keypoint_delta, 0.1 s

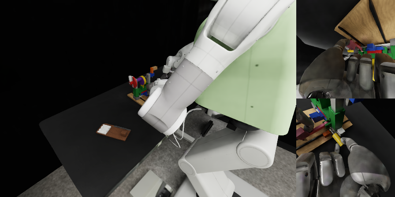R 70 517 879, -88 47 -9, -44 -72 54, 15, tips -42 -84 194, -41 -106 195, -24 -79 96, -4 -83 91, 16 -88 80. L 56 511 770, 5 93 37, -68 -24 69, 25, tips -43 78 196, -44 112 197, -25 76 99, -5 79 94, 14 82 85. Camera 564, 0 57 82, 100 0 0

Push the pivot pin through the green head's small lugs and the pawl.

R498500498494489508507511493t500500500 L500500500517506482482494517t500500500i500500500r500500500
